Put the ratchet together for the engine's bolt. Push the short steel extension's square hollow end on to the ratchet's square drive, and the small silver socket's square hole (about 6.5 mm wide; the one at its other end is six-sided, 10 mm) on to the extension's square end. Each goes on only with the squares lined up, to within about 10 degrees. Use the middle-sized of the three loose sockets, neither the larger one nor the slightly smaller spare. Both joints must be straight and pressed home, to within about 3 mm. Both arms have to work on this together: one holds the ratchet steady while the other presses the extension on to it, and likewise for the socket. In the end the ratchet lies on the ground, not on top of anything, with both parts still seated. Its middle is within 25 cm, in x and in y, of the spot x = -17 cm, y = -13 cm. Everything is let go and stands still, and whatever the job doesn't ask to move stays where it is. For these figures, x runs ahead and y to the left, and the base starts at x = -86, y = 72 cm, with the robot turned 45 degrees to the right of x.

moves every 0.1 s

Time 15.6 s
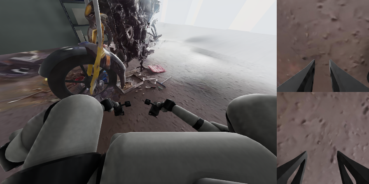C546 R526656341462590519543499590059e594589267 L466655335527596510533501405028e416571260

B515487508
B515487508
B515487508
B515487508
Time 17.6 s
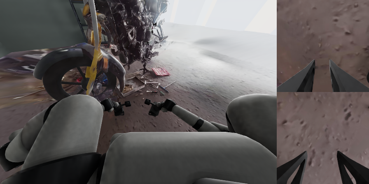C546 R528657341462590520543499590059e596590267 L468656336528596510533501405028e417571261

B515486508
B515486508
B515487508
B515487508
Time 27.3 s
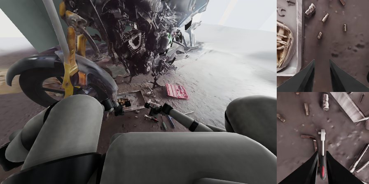C545 R529670339462591518543500590016e592592264 L468655334528596510532501405028e418571260

R499515500
R498512501
R498510502
R499509501
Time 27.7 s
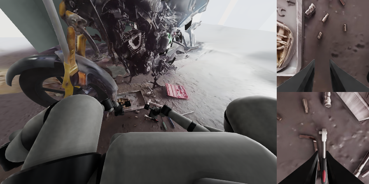C545 R528674339461591518542500591016e590594264 L468655334528596510532501405028e418571260

R499509501
R499509501
R499508501
R500505502
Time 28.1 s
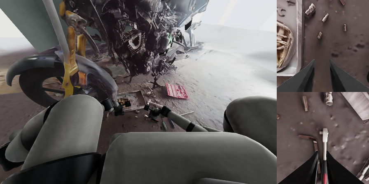C545 R528677338461591517542501591016e589595264 L468655334528596510532501405028e418571260

R500503502
R500501502
R500501502
R500501502
hold
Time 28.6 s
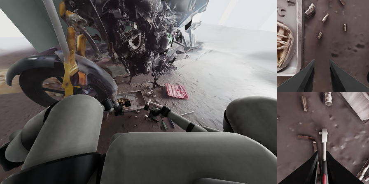C545 R528677339461590518542500591016e589595264 L468655334528596510532501405028e418571260

hold
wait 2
R500504501
R501507502
R501507501
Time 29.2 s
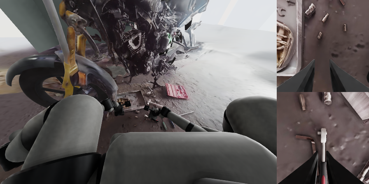C545 R529679339462590518542500591016e588595264 L468655334528596510532501405028e418571260

R500506501
R499507501
R500507502
R500507501
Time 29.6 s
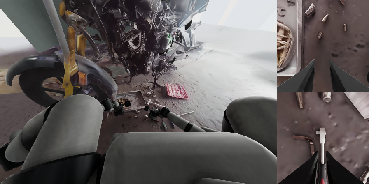C545 R529681340462590519542500591016e587596265 L468655334528596510532501405028e418571260

R500507501
R499507500
R500507500
R500507500
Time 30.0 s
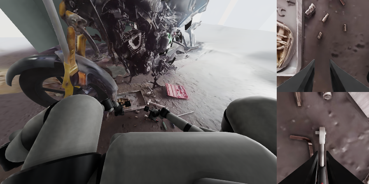C545 R529683340461590518542500591016e586596265 L468655334528596510532501405028e418571260

R500507501
R499504500
hold
hold
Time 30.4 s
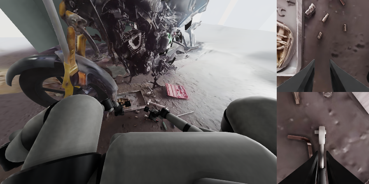C545 R529685340462590518543500591016e585597265 L468655334528596510532501405028e418571260

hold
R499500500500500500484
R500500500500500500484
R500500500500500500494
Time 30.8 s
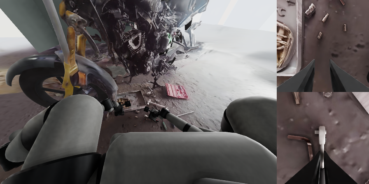C545 R529685340462590518543500591007e585596265 L468655334528596510532501405028e418571260

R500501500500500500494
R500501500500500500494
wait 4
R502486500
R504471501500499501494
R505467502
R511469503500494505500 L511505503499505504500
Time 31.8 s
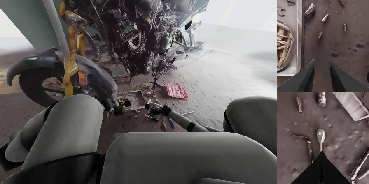C545 R530675341459589520541499591000e590594264 L469655334526596509530501405028e418571260

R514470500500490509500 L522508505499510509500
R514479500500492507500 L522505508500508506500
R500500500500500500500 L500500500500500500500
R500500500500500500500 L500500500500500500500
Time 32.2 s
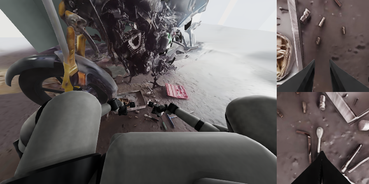C545 R533668342453586518535500594000e597589264 L473657335521597507523502403028e422573264

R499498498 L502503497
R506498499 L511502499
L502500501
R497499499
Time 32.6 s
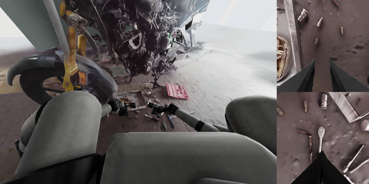C545 R534669341453587517535500594000e597589263 L476657334522597506522501402028e422573265

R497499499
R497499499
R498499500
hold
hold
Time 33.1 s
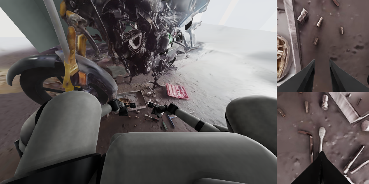C545 R534669341453587517534500594000e597589263 L476657334522597505521501402028e422573265

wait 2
R496509500499502498520
R494516500499503497520
R495519501499504496516
R500515499499503496500
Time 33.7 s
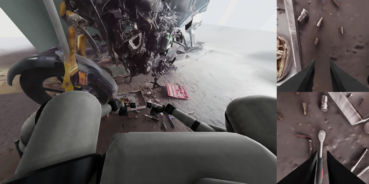C545 R531672342454587517537501593019e593592265 L476657334522597506521501402028e422573265

R501512500499503496500
R501512500500503496500
R501513499500503497500
R501512499499503497500
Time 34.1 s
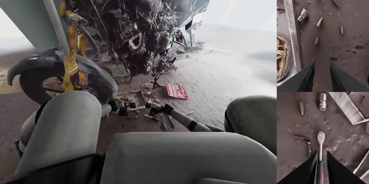C545 R530674343457588518539500592019e591593265 L476657334522597506521501402028e422573265

R501513498499503496500
R501513498499502496500
R500512498499502497500
R503509498
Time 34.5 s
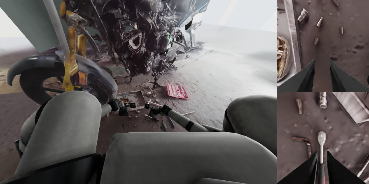C545 R529677343459589518541501591019e588594266 L476657334522597506521501402028e422573265

R504506499
R504505499
R504505499
R504505499
R505505498
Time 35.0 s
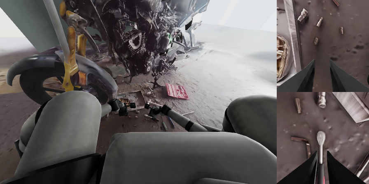C545 R529678343460590518542500591019e588594266 L476657334522597506521501402028e422573265

R503504498
R501503498
R501503499
R501502499
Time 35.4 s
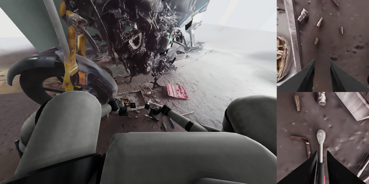C545 R530678342461590518542500591019e588595266 L476657334522597506521501402028e422573265

hold
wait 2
R500503500
R500506499
R500506499
